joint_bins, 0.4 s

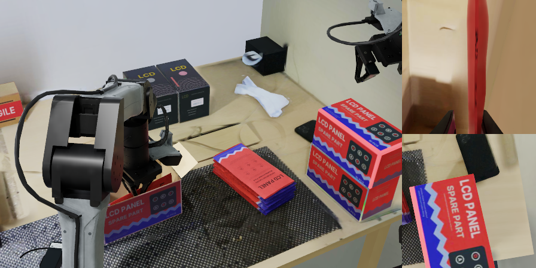R joints -13 77 97 -83 -5 -10, 277 -359 309, 46 -2 -89, -3 -100 1, 98. L joints -27 115 92 -66 -2 44, 348 144 83, 4 3 -100, -94 -33 -5, 18. Camera -398 276 779, 76 -28 -59, -35 -94 0

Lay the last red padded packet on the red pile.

128 128 128 128 128 128 255 128 129 128 128 128 127 18
